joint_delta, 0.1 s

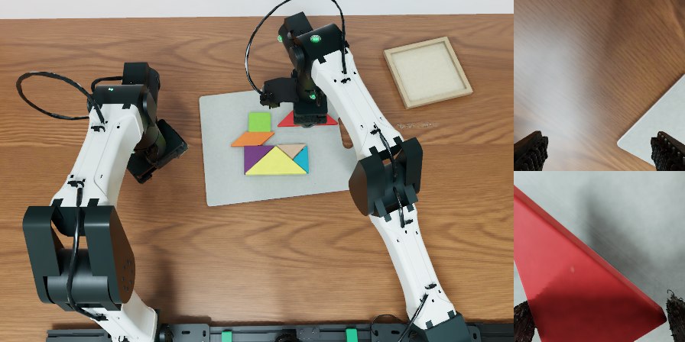R joints 25 157 156 -86 0 -68, 480 -47 54, 6 1 -100, 100 2 6, 67. L joints -1 105 81 -66 1 -41, 335 248 106, -1 0 -100, 66 -76 0, 54. Camera 31 35 895, 34 3 -94, 0 -100 -3

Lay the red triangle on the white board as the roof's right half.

R502520492507497508490 L500500500500500500501
